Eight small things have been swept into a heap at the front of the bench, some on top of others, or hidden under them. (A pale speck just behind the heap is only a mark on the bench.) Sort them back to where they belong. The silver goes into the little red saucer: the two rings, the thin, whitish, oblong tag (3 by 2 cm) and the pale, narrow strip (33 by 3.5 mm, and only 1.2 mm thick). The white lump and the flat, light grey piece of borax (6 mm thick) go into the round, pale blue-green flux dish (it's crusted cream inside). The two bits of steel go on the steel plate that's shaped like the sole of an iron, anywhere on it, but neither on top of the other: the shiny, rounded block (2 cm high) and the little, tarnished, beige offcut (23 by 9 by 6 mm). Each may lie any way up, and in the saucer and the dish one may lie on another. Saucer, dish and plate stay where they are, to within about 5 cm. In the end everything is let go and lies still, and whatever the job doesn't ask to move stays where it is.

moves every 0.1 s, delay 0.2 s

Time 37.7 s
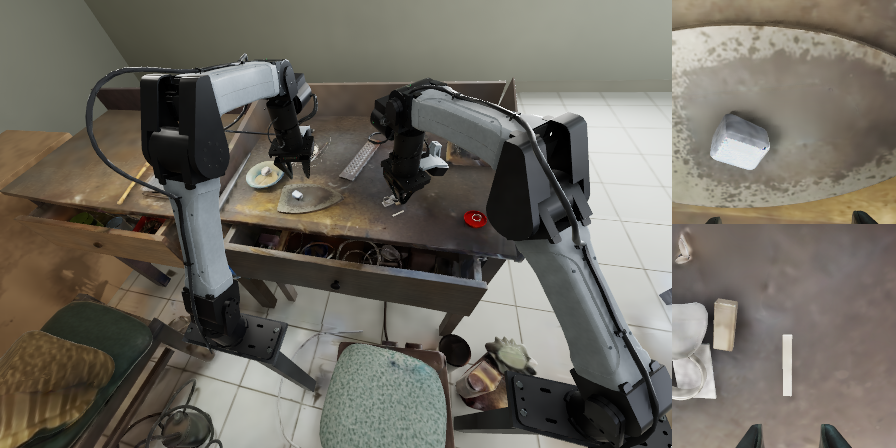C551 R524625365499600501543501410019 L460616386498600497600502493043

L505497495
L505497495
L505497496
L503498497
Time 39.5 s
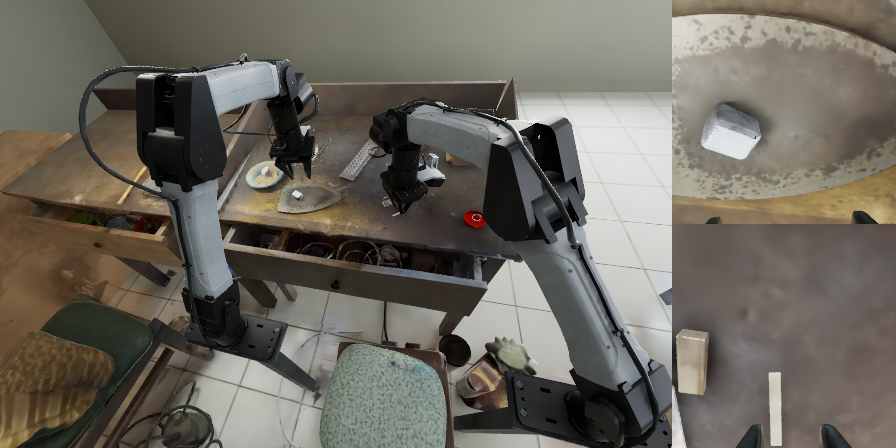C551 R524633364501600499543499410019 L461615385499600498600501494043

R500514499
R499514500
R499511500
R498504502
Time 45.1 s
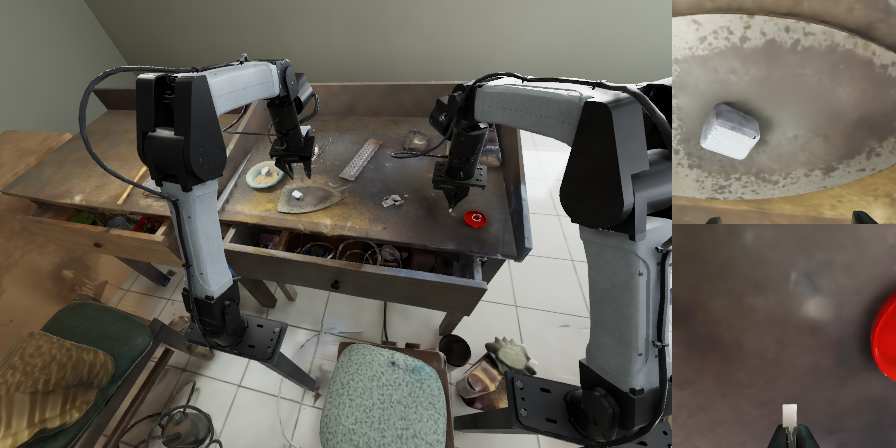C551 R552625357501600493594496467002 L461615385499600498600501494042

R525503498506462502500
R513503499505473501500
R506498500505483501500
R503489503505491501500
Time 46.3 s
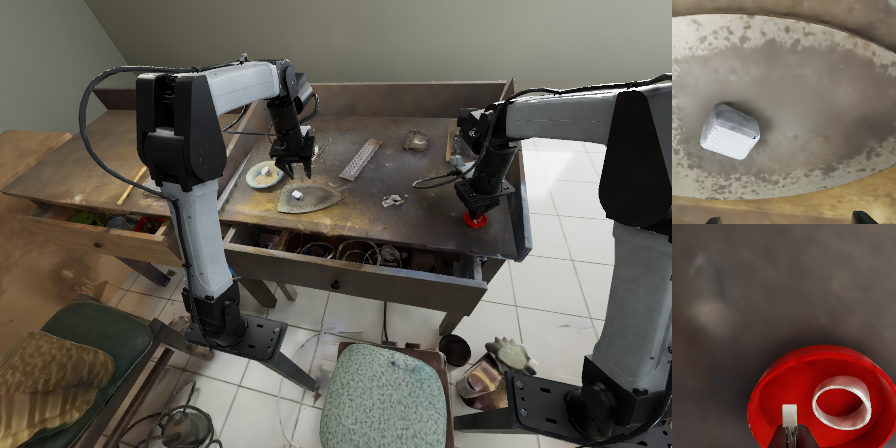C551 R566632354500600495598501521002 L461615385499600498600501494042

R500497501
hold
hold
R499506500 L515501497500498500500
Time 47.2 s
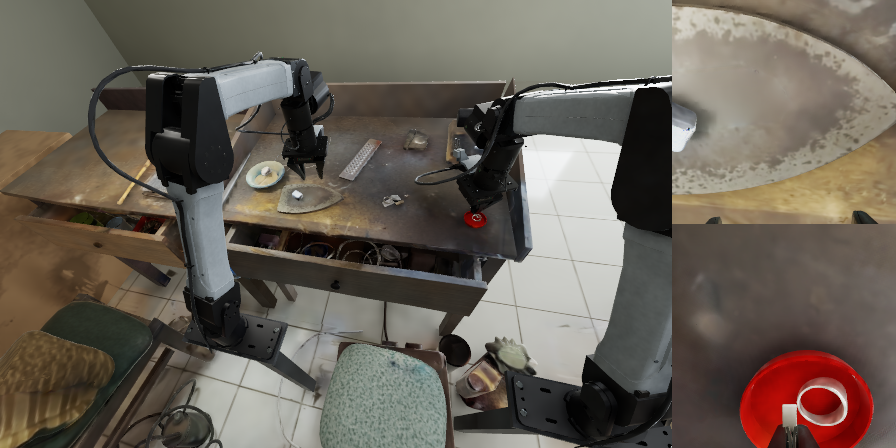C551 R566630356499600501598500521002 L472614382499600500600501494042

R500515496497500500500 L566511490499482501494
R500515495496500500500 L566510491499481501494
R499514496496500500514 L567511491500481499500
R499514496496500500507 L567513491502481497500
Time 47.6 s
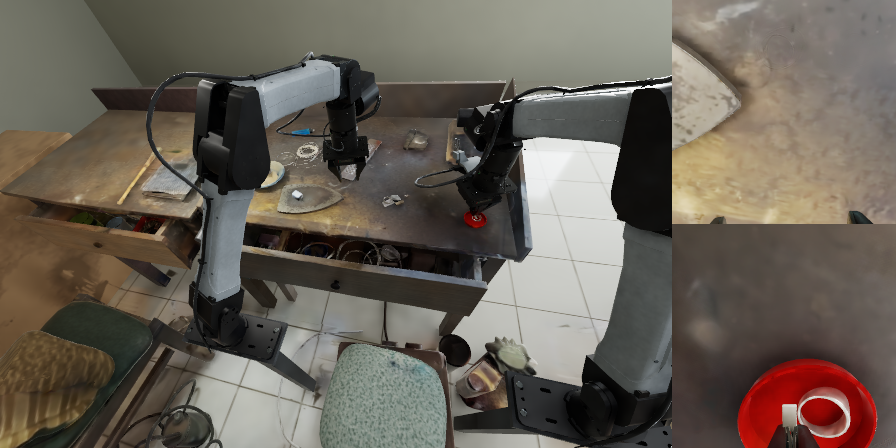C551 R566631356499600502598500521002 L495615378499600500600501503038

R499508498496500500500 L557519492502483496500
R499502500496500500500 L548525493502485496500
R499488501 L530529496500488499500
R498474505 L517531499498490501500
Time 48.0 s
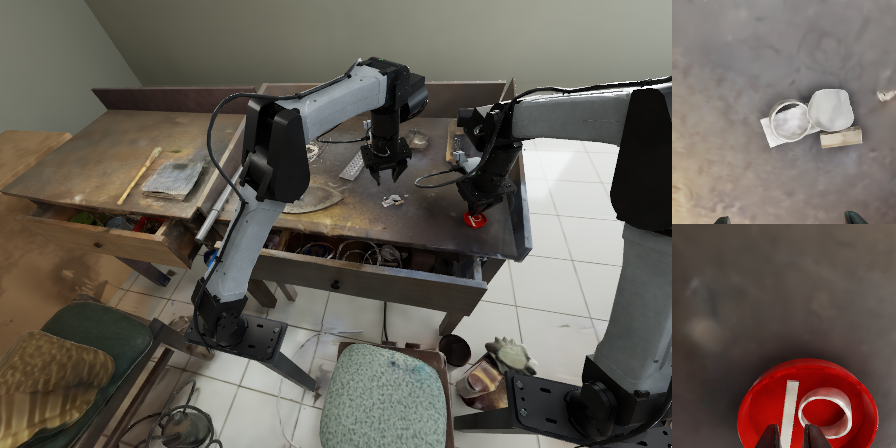C551 R566632356500600501598500521008 L517618374504600503599496515037

R499465507501503500500 L508523502498492502500
R500460507503507501500 L504515504499494501500
R511465499504511501500 L504509503500496501500
R521468490505515501500 L503507503
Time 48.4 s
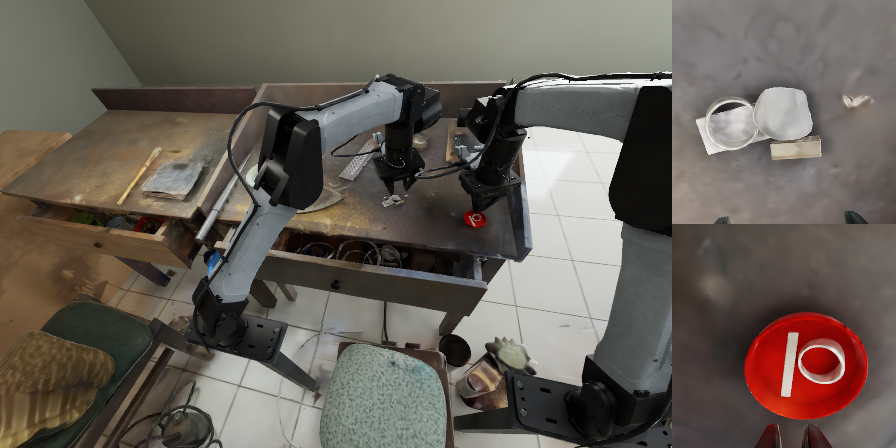C551 R567625354500600495598501520008 L523624373504600503597496522037

R525476486504514501500 L503508503
R523488481501512500500 L502510501
R512498486499507500500 L500510500
R504501491499504500500 L500506500
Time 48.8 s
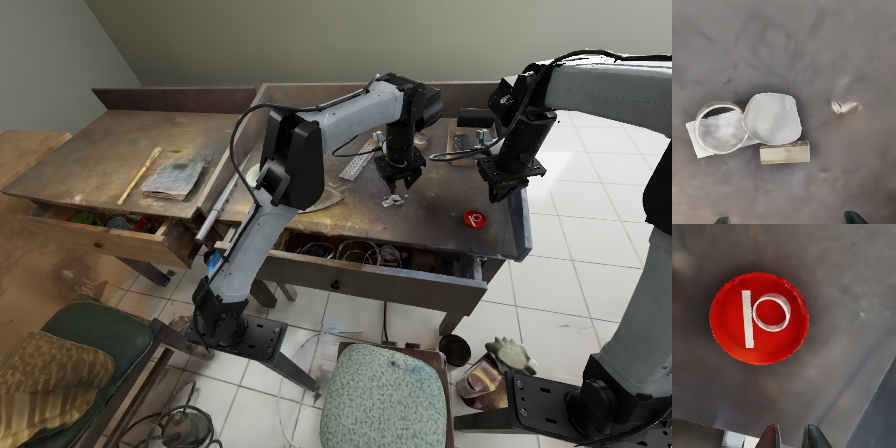C551 R573616352500600500600500509008 L524625374505600503597495524037

R501499496
R500497498 L500499502
R500496499
R500496500
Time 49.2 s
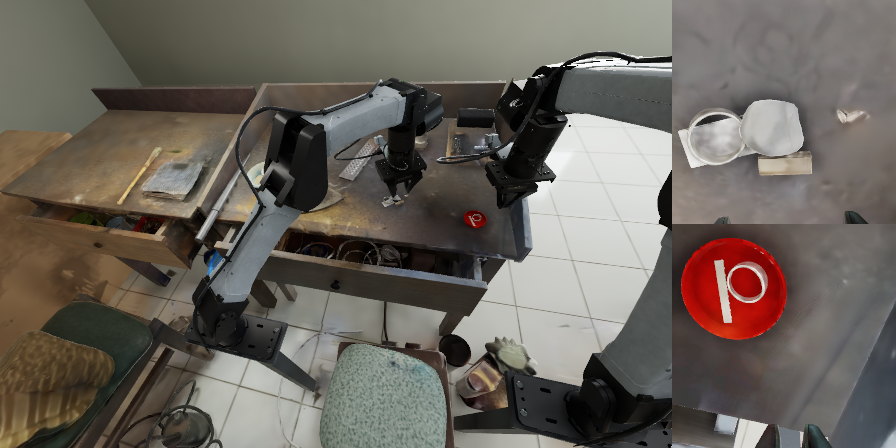C551 R575617349500600497600500506008 L524627374504600503597496525037

R500496500
hold
hold
hold
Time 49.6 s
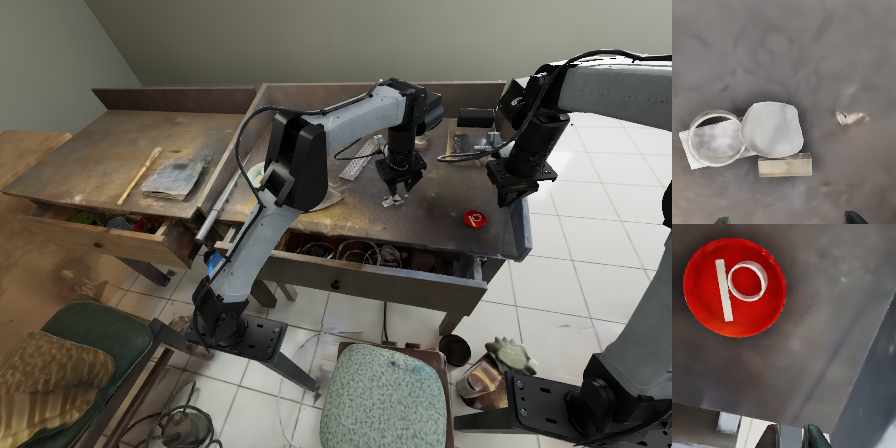C551 R575616349500600499600500504008 L524627374504600503597496525037

hold
L499501496499503501500
L500503493498506502500
L499507493499505501500
L500511495500504500500
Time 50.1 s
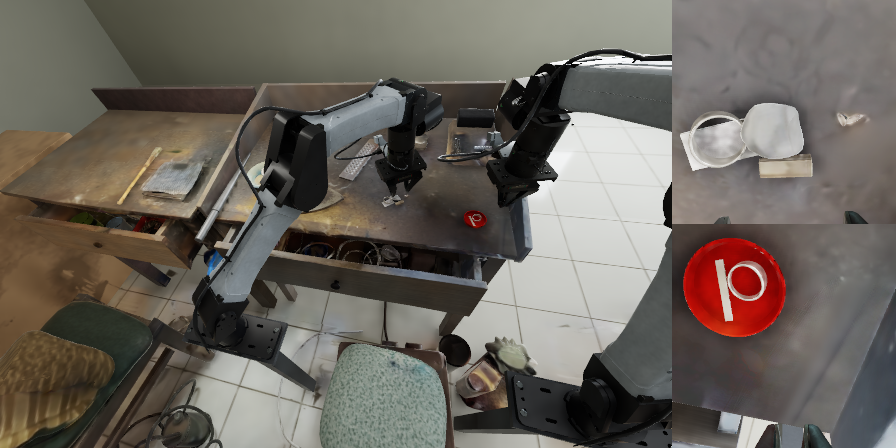C551 R575616349500600499600500504008 L524627374503600503597496525037

L497515495499503501500
L496510495498502501500
L498507497499502501500
L498509497
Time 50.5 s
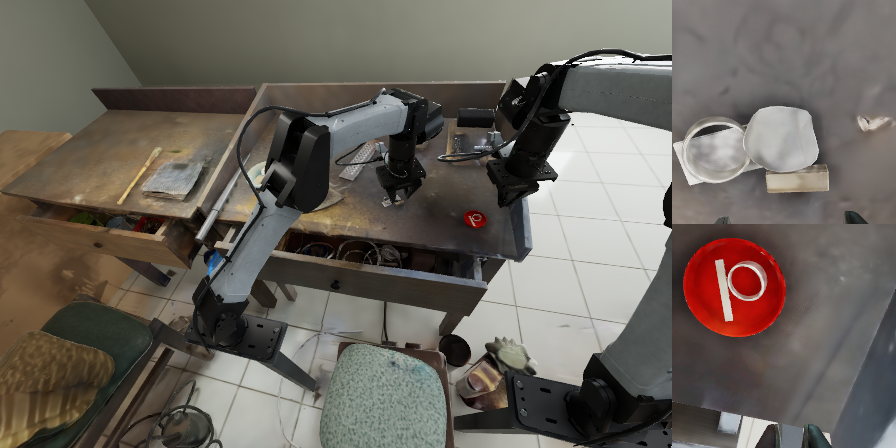C551 R575616349500600499600500504008 L524632372501600502597498522037

L499512498498502502500
L499514497497502503500
L502513500498502502500
L505510503
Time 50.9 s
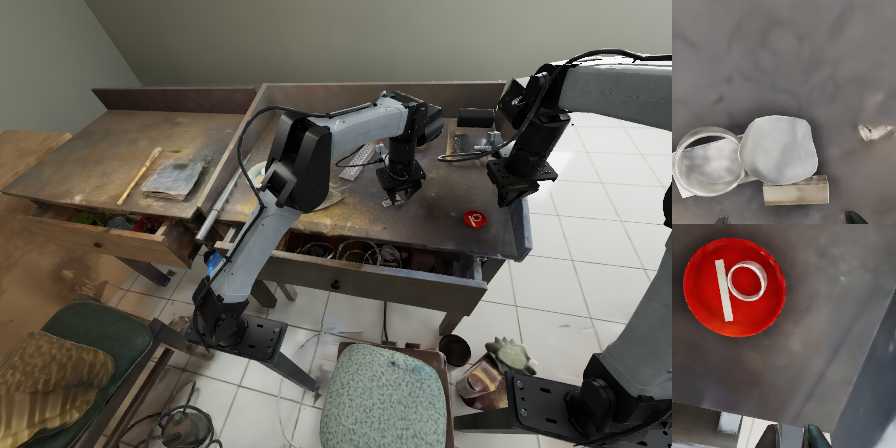C551 R575616349500600499600500504008 L524633373502600502598498522037

L504504502
L503501501
hold
hold
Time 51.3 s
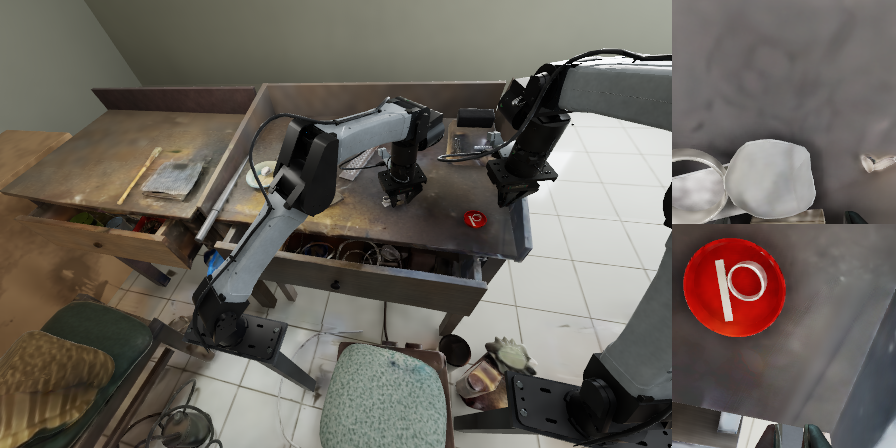C551 R575616349500600499600500504008 L525636373500600500598500522037

hold
hold
hold
hold
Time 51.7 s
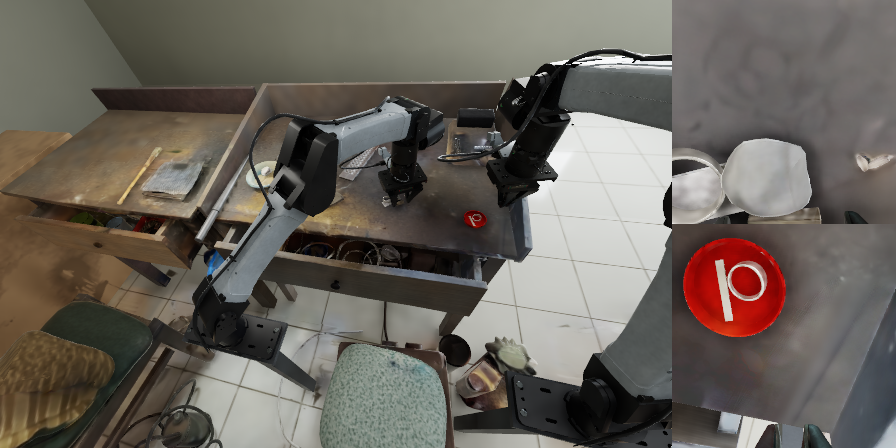C551 R575616349500600499600500504008 L525636374500600501598500522037

hold
hold
hold
L500500500500500500462
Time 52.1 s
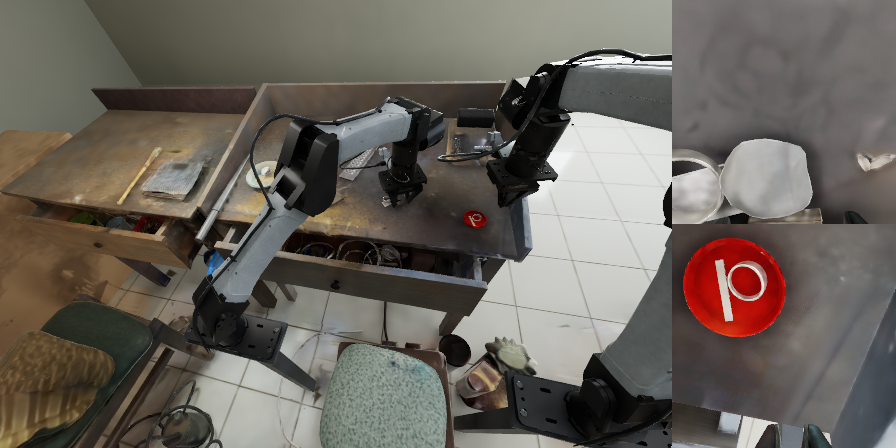C551 R575616349500600499600500504008 L525637373500600500598500520037

L500500500500500500462
L500500500500500500478
L500500500500500500478
L500500500500500500478
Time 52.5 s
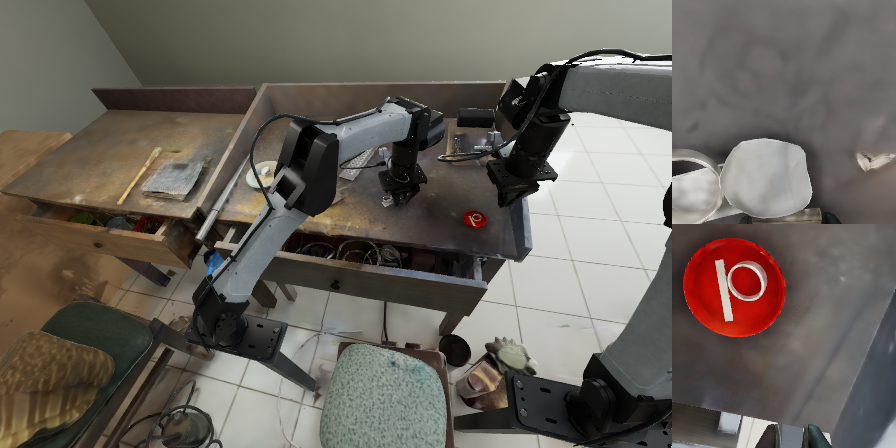C551 R575616349500600499600500504008 L525636373500600500598500520022

L500495500
L501491500
L502484501501500498490
L502480502503499496490
L501473501504499495490
L500463500505500494490
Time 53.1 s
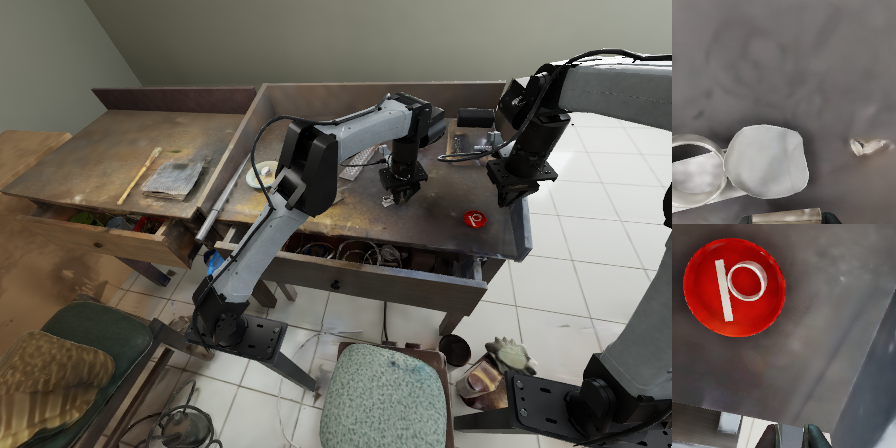C551 R575616349500600499600500504008 L525634373500600500598500520022

L492450503505500493490
L483443507505501494490
L462452511501503499490
L443464516497504504490
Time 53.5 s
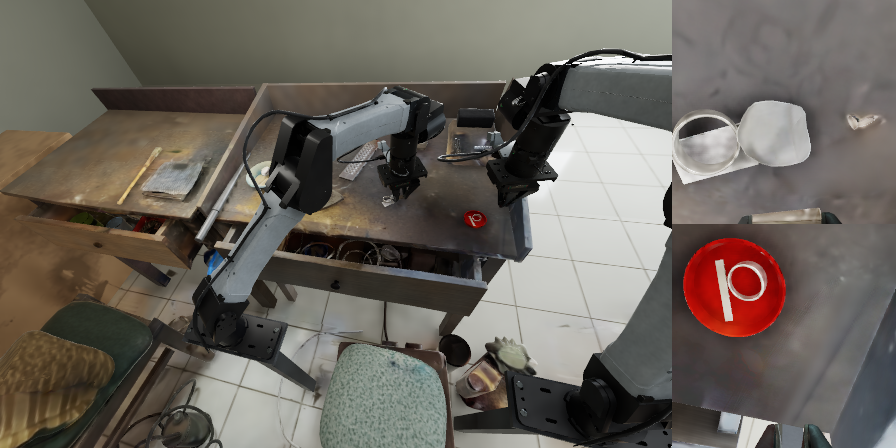C551 R575616349500600499600500504008 L524629373502600502598498520022

L428478522496504504490
L425485523498505502490
L426485519500507499490
L429482518503509497490
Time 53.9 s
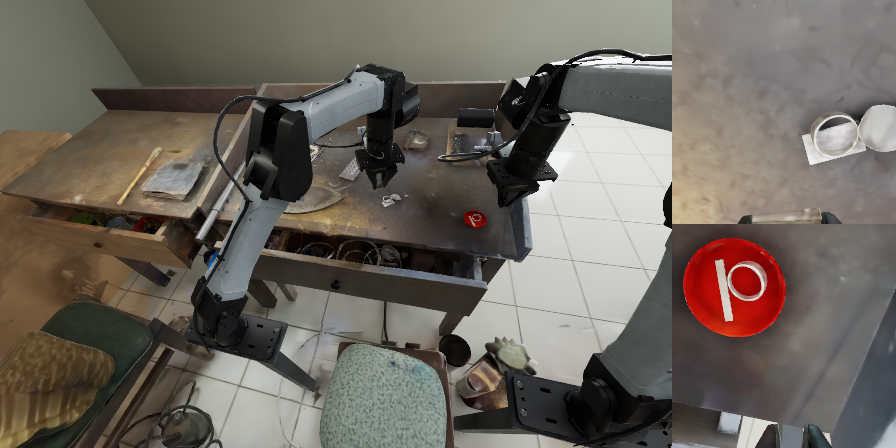C551 R575616349500600499600500504008 L507622376496600497599504517022

L429483517503510497490
L428485516503510497490
L437498514502509498490
L445509511502508498490
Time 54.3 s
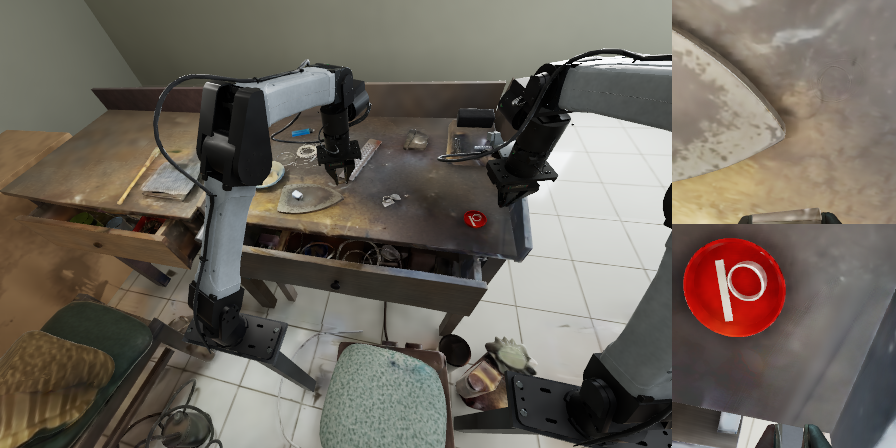C551 R575616349500600499600500504008 L487621382497600496599504512022

L466517505502507498490
L480520499502505499490
L491515498502503499490
L494511497
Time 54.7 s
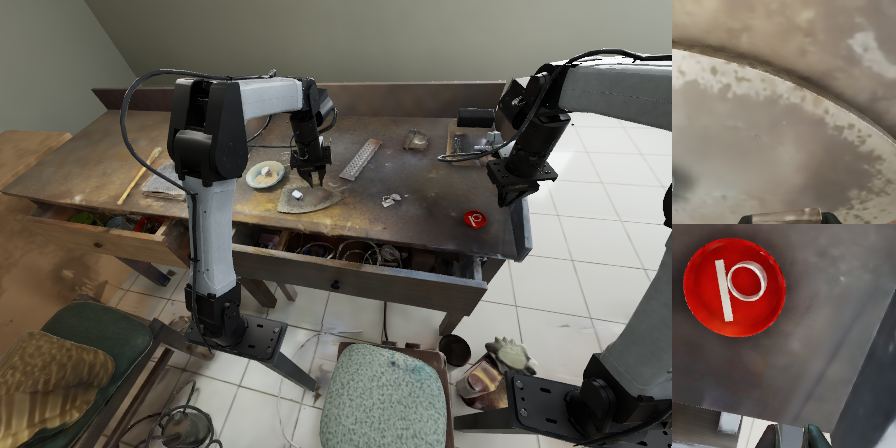C551 R575616349500600499600500504008 L469627387498600496600502505022

L495507499
L494506498
L494504498
L494504497
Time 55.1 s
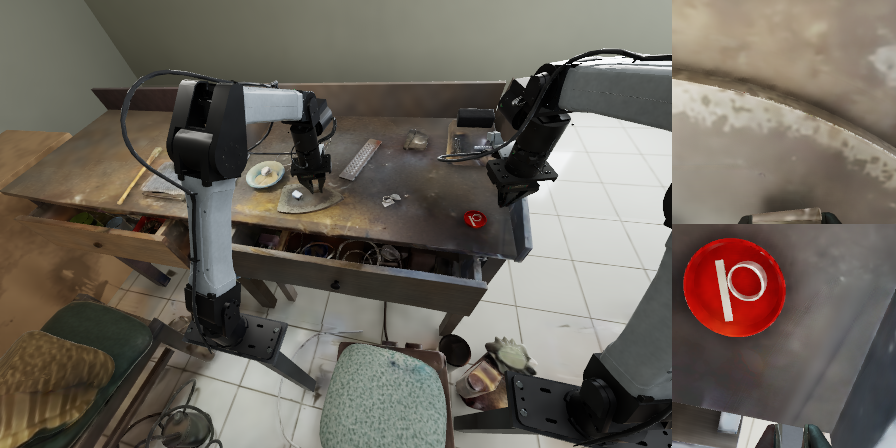C551 R575616349500600499600500504008 L469632386498600498600502503022

L494503497
L494501497
L494500498
L495500498
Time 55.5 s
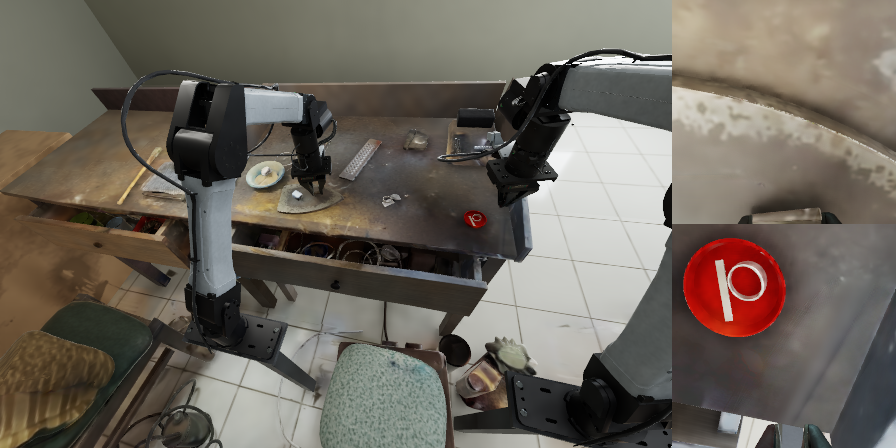C551 R575616349500600499600500504008 L468633386498600498600502502022

L496498499
L496498499
L496498499
L497498499
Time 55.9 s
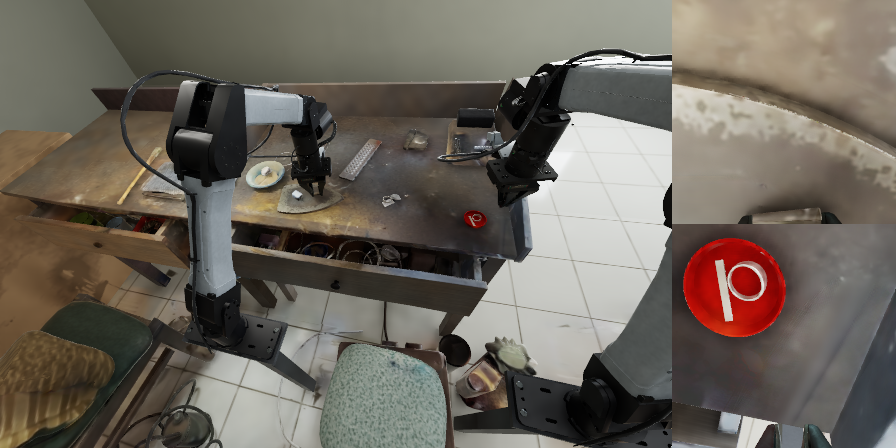C551 R575616349500600499600500504008 L468634386498600498600502502022

L498498500
L499498501
L499498501
L500498501
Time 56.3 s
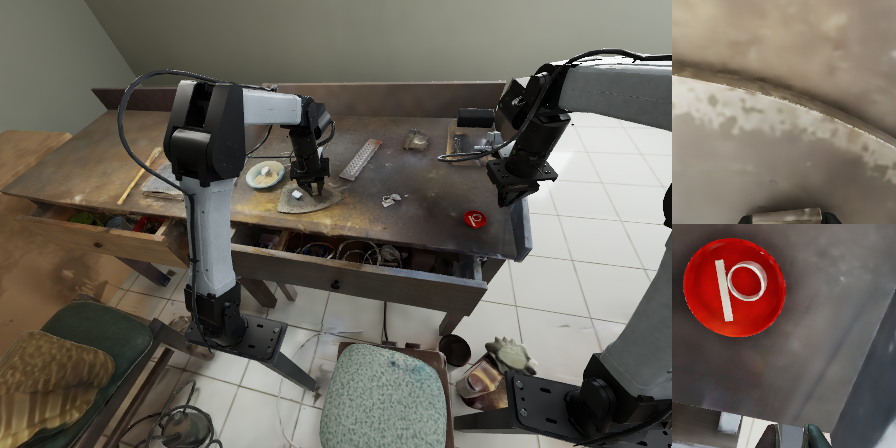C551 R575616349500600499600500504008 L467634386499600498600501503022

L500498500
L501498500
L501498500
L501498500
L501498501
L501498501
L501498501
L501498501
L501498501
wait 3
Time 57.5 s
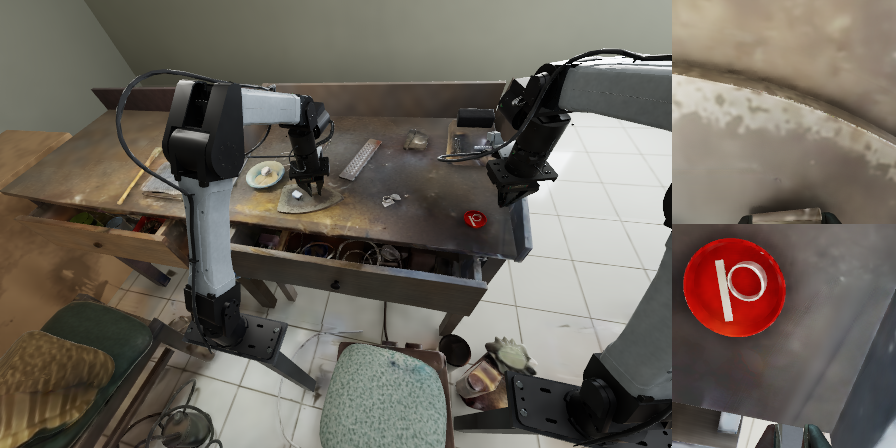C551 R575616349500600499600500504008 L467633386499600498600501503022

L501500501500501500514
L501500501500501500509
L501500501501500500507
hold
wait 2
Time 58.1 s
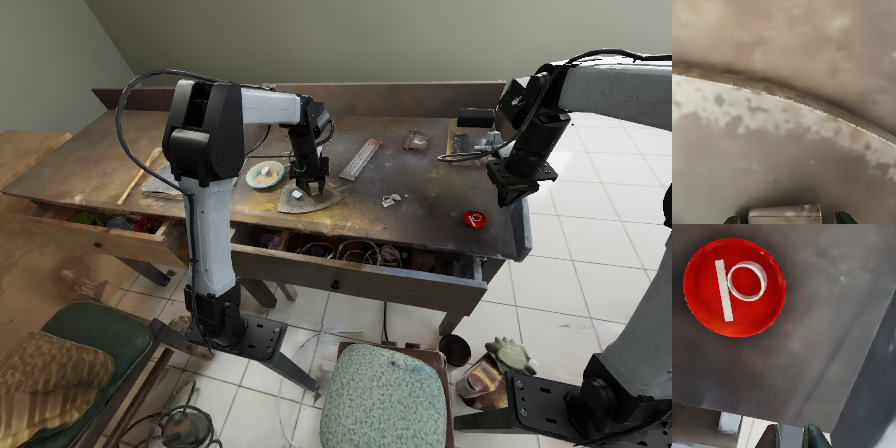C551 R575616349500600499600500504008 L467633386499600498600501503031

hold
L500494502
L501488503
L502475505
L503465506
L513464505502508498500
L523466503503516498500
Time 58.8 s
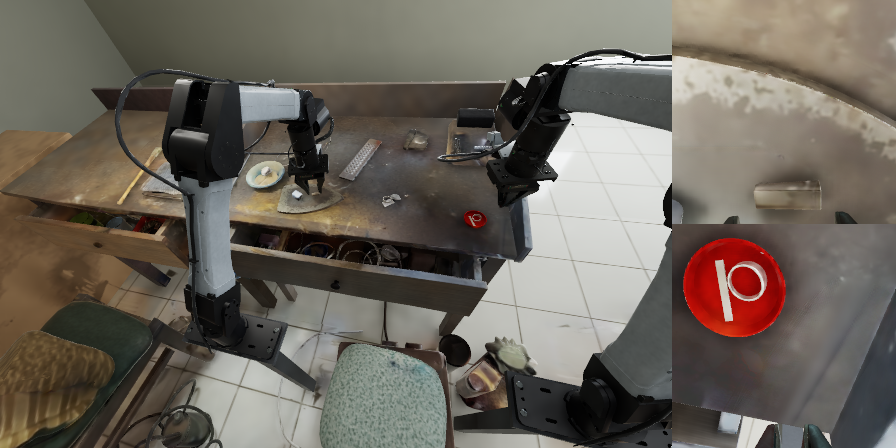C551 R575616349500600499600500504008 L467629385498600496600502503031

L539478498502527498500
L552488493501536499500
L556498491500540500500
L554509491498542501500
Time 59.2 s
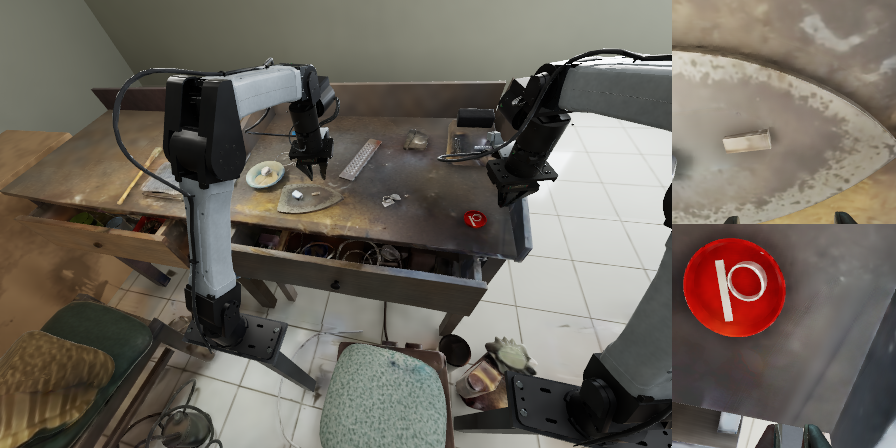C551 R575616349500600499600500504008 L474618386499600500599501487031

L549517490496543503500
L548518491496543503500
L549516491498544502505
L550515491499544501505
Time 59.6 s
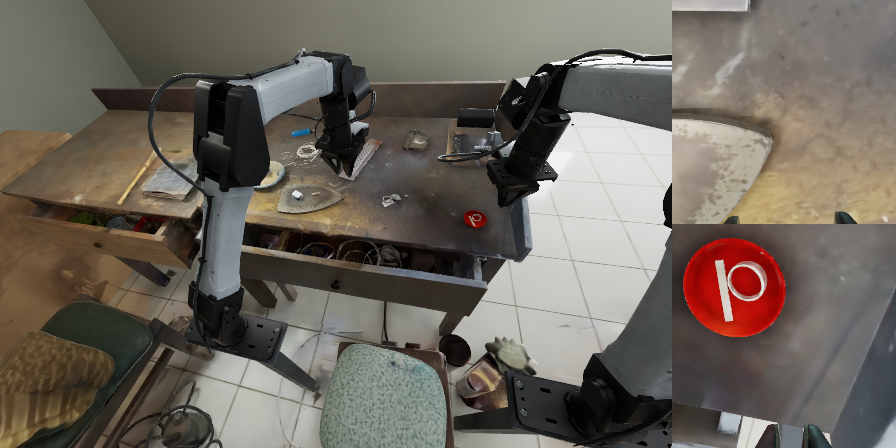C551 R575616349500600499600500504008 L489615384500600502588501452031

L551516490502544500500
L551518491504543498500
L547525490504540499500
L544531492504537499500
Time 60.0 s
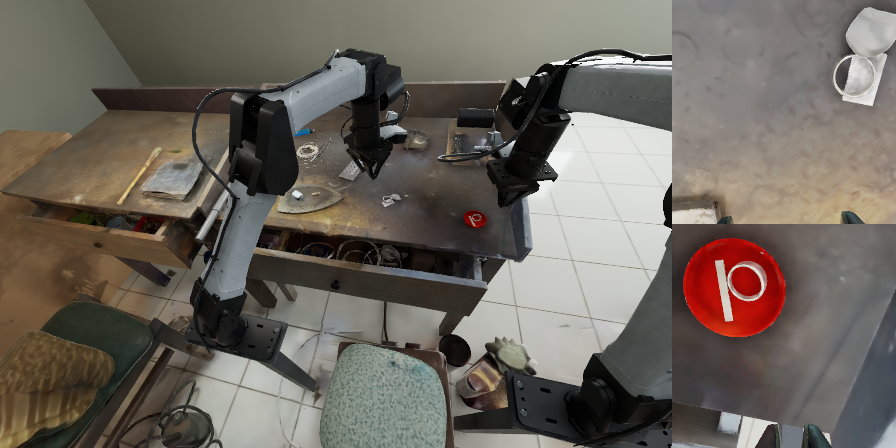C551 R575616349500600499600500504008 L507615381503600504555502416035

L530537493500529502500
L518539494498522504500
L510531497497514504500
L507523498498508503500
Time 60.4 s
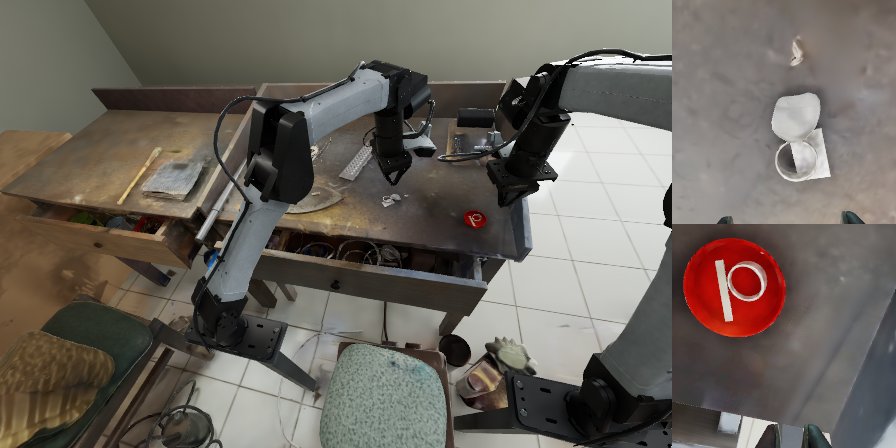C551 R575616349500600499600500504008 L519619379508599509526506404035

L506518497498505502500
L505516496498503502500
L505516495497503502500
L505516495497502502500
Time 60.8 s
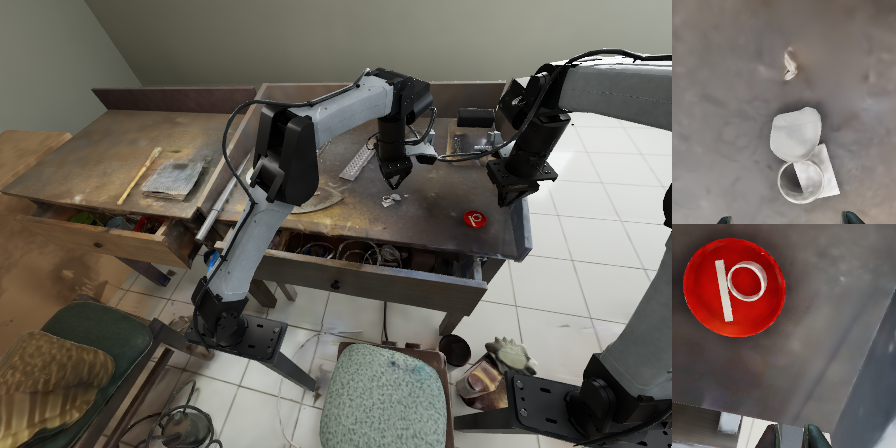C551 R575616349500600499600500504008 L520623379506599508516507402035

L504515495497502501500
L502510496
L500504498
L499503499
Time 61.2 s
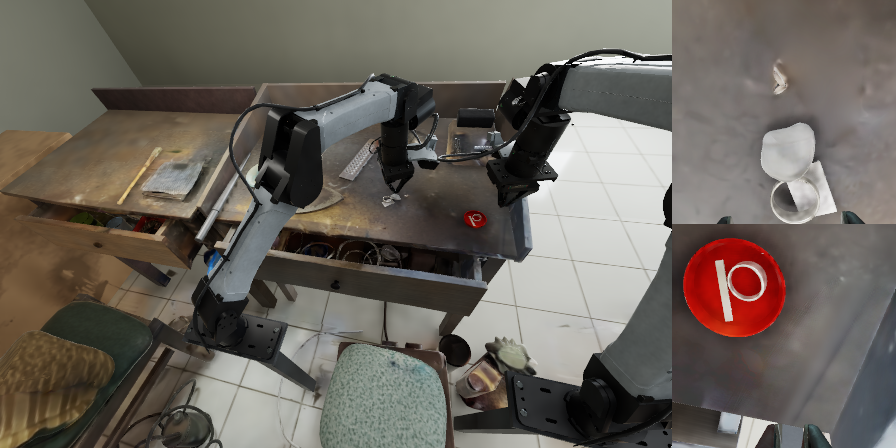C551 R575616349500600499600500504008 L521626379505600506514506401035

L499503499
L499503499
L499503499
L499503499
L499502499
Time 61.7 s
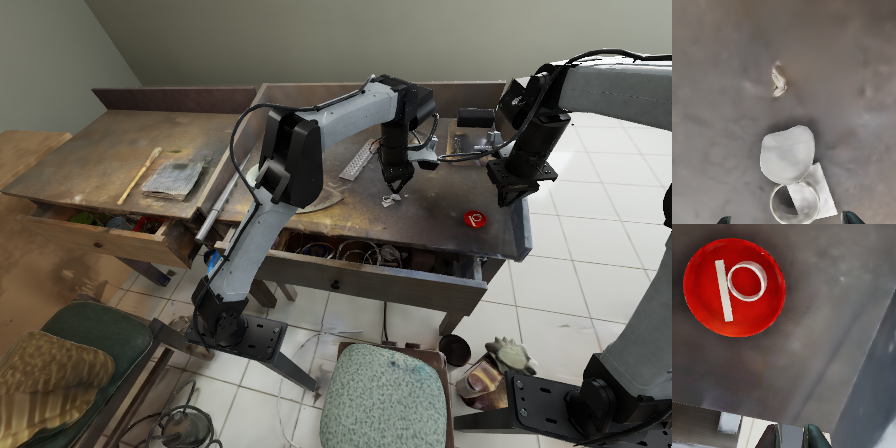C551 R575616349500600499600500504008 L521626379505600507514506401035

hold
hold
hold
hold
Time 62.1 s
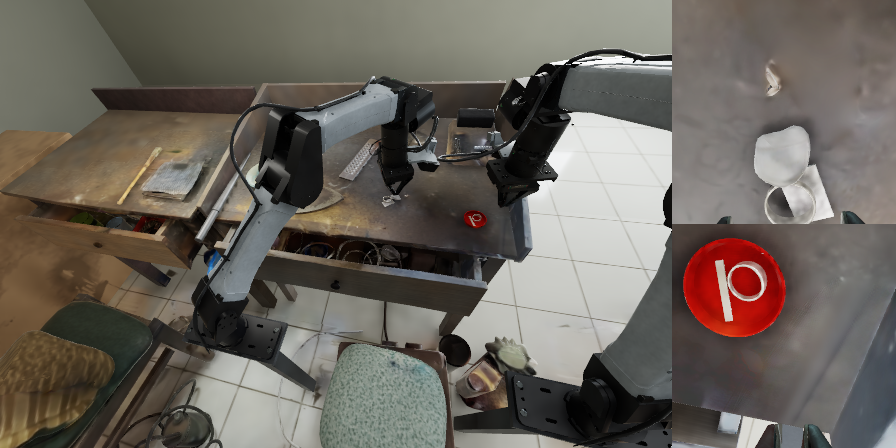C551 R575616349500600499600500504008 L521627378505600506514505401035

L502505500502505500500
L503510500503511500500
L501512498501510501500
L500507498500507501500
L502505499500504501500
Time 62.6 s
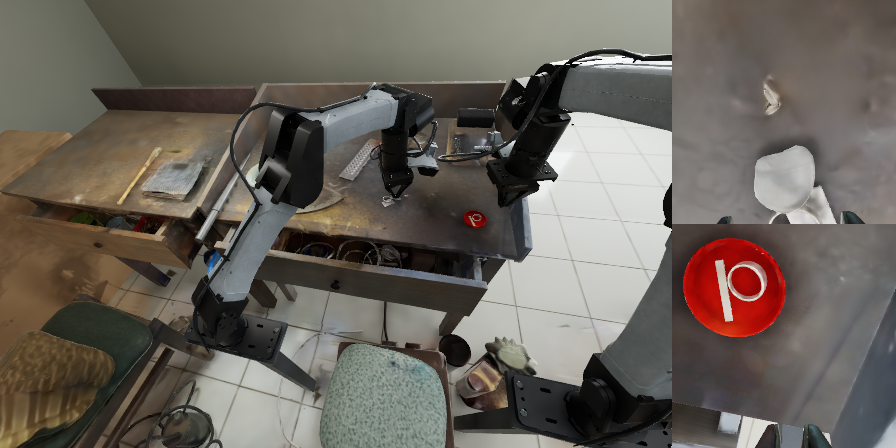C551 R575616349500600499600500504008 L522630379506600506510505401035

L501509499
L502512500499501502500
L502513499499501503500
L505511502
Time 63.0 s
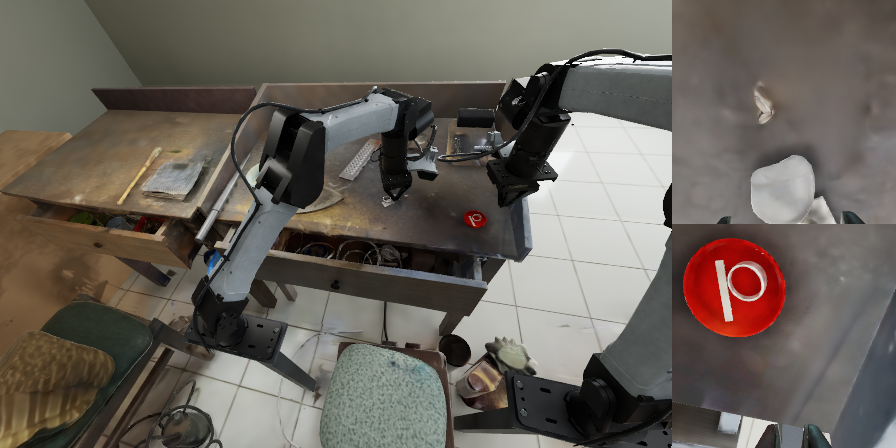C551 R575616349500600499600500504008 L522633379505600505505505400035

L509503505
L509497506
L506497503
L504497501
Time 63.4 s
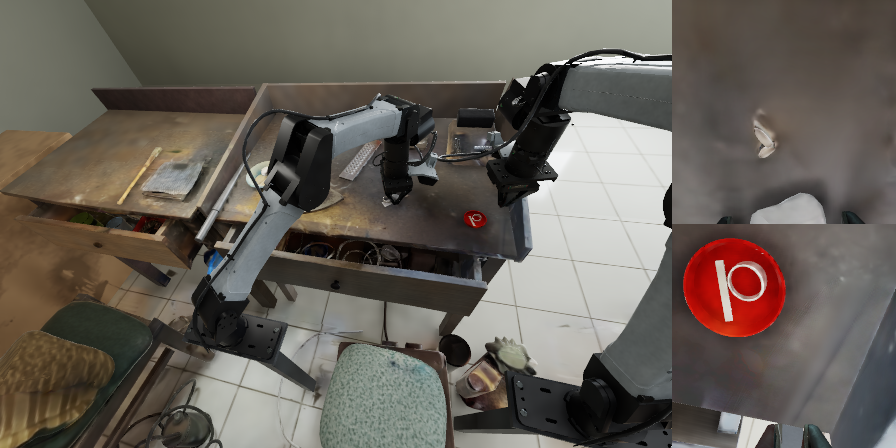C551 R575616349500600499600500504008 L522637379503600504505503400035

L503498501
L503498501
L503498500
L502498500
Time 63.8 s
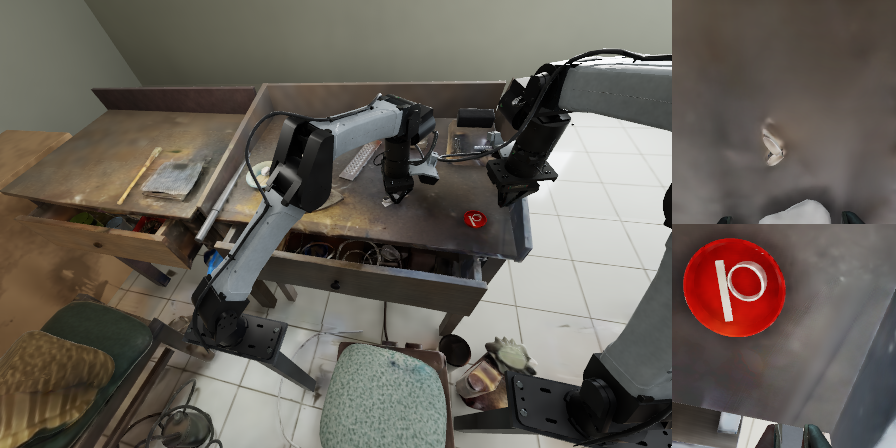C551 R575616349500600499600500504008 L523637380503600504505504400035

L501498500
hold
hold
hold
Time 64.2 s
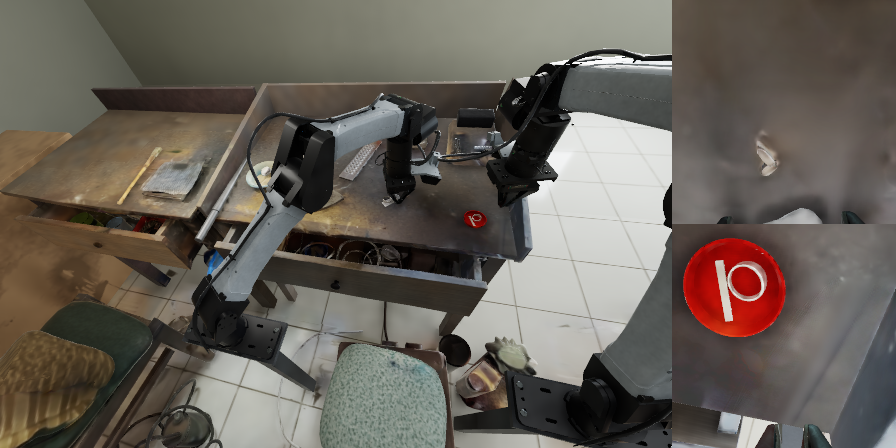C551 R575616349500600499600500504008 L524636379504600504504504400035

L499499501499500500464
L499499501499500500464
L500500501500499500480
L499501501500499500480
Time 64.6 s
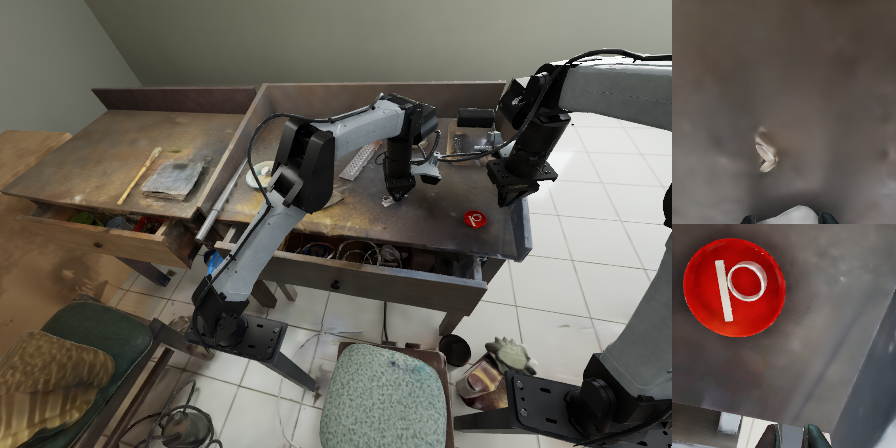C551 R575616349500600499600500504008 L524636379503600504504504400020

L499501501500499500480
L498497500
L499492500
L500484502502500498490
L502479504504500495490
L501471502504500495490
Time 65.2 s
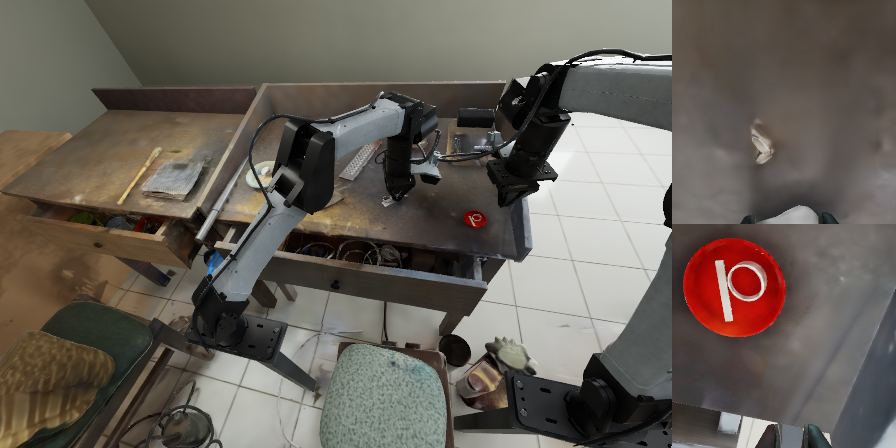C551 R575616349500600499600500504008 L523636379502600503504503400020

L500457502506499493490
L493444505507497492490
L485439508507495492490
L467449513503488497490
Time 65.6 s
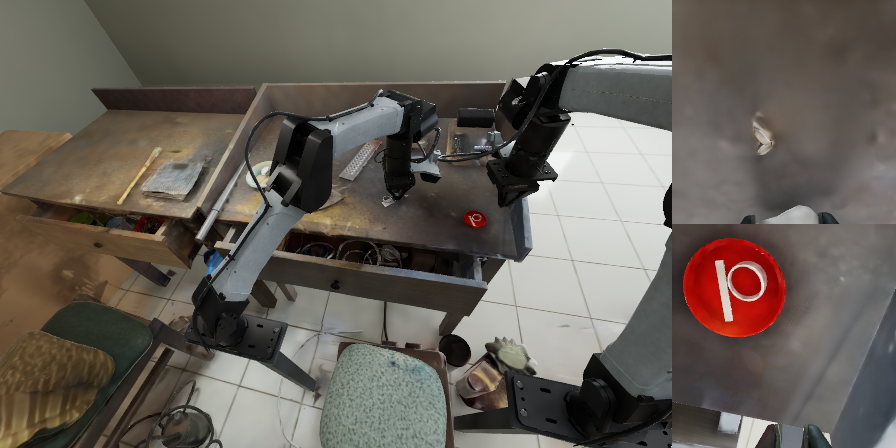C551 R575616349500600499600500504008 L523633379504600505504505400020

L448461518498482501490
L434476522494475504490
L432482524494472504490
L433483521496470503490
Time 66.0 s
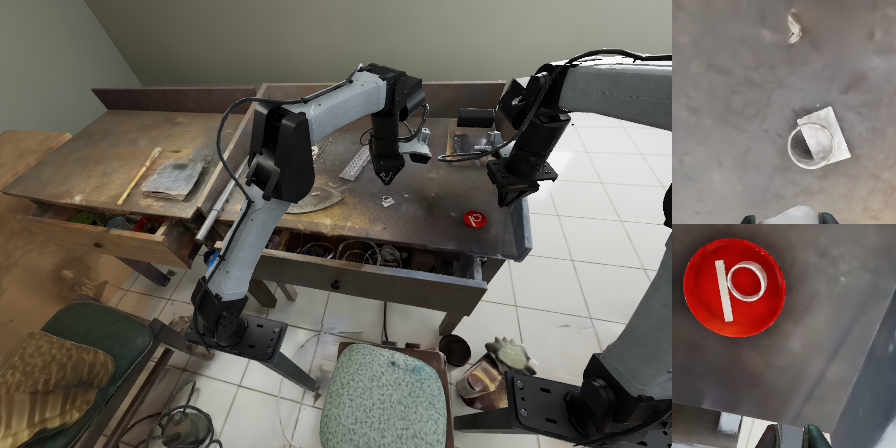C551 R575616349500600499600500504008 L513621381504600505514504401020

L434482519498469501490
L433482518500467500490
L433481518502466499490
L433482518504466498490
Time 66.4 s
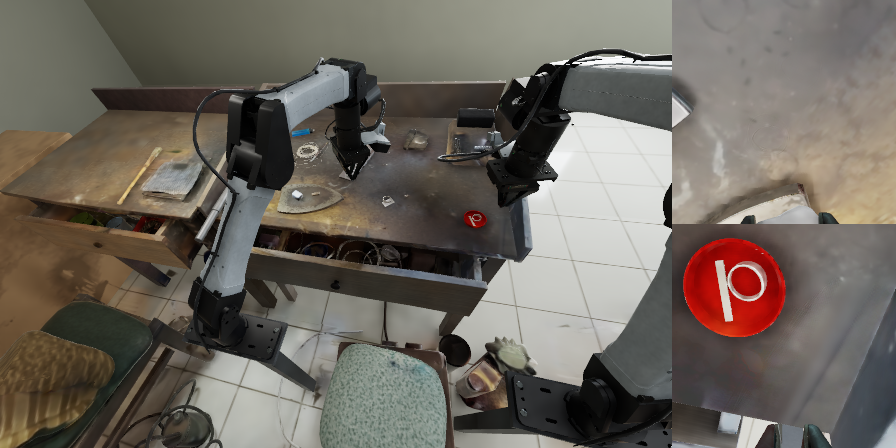C551 R575616349500600499600500504008 L494621388497600497538499408020

L434484518504466498490
L434484517504466499490
L434485518504466499490
L434486518504467499490
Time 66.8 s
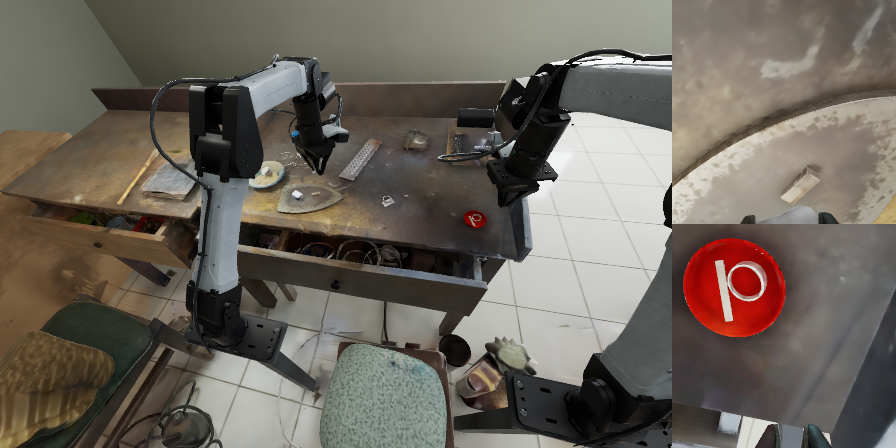C551 R575616349500600499600500504008 L468620394497600495571499429020

L434486518504468499490
L434487518504469499490
L435488519504471499490
L446501518504475500490
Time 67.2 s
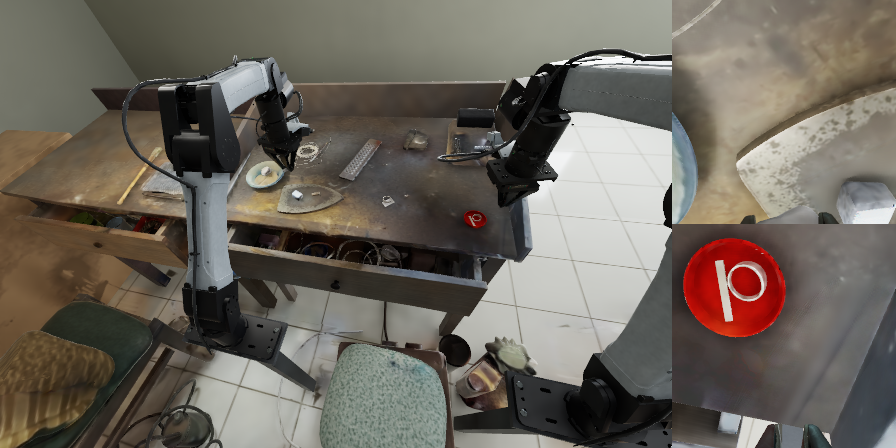C551 R575616349500600499600500504008 L446620400498600495590499457020

L456519514502479500490
L475531507500486500490
L488535500498492500490
L495531495497495500490
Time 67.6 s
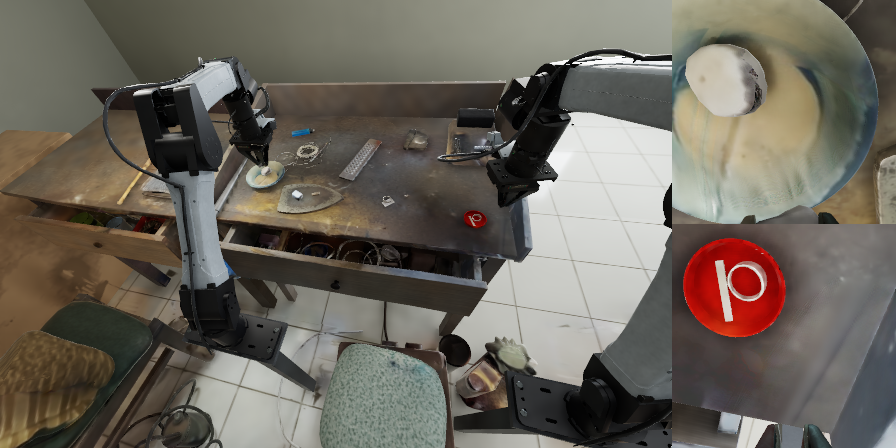C551 R575616349500600499600500504008 L429620406499600500598501480020

L496527494497497499490
L496521495498497499490
L496517495498497500490
L496513495498497500490
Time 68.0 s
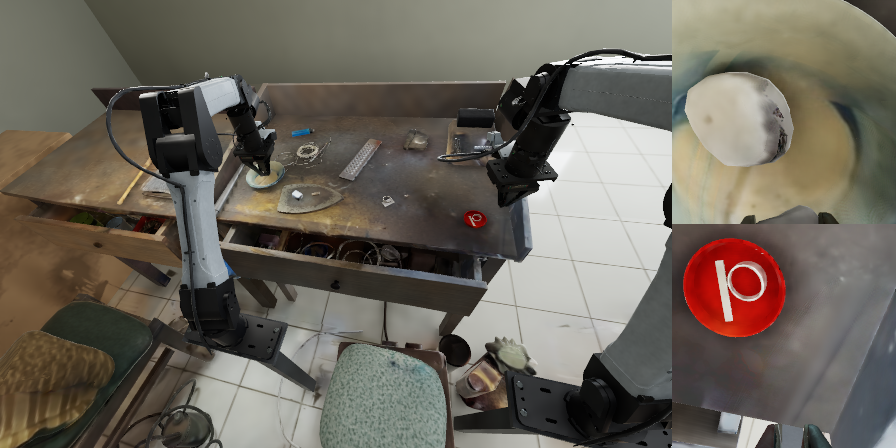C551 R575616349500600499600500504008 L428629407499600500599501483020

L496511496499497500490
L496508496
L496506496499497500490
L496504496
